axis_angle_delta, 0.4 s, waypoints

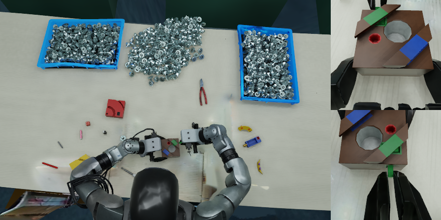R 278 -71 31, -12 66 -74, 99 17 -1, 6. L 248 2 16, 13 -81 -57, -99 -15 -1, 72. Camera 42 -8 1158, 31 1 -95, 7 -100 1

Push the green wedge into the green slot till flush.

right position: 0.1 0.7 -0.1; rotation: -0.62 -0.75 -0.23 0.6; gripper: 0.1
left rotation: 0.94 0.34 0.03 0.7; gripper: 3.2
